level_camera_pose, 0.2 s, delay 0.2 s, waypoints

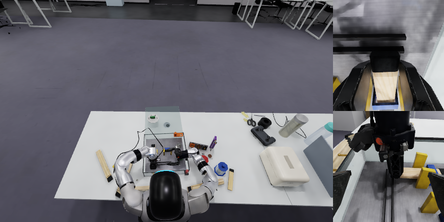R 18 923 391, -97 21 -9, -9 0 100, 80. L -72 996 399, -2 99 13, -100 -1 -7, 28. Camera 1027, 1 76 65, 100 -2 0
R505731348403521491491500600080 L482749350498599513400499493028

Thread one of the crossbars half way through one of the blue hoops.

R505731348403521491491501600080 L482748353498599512400499493000
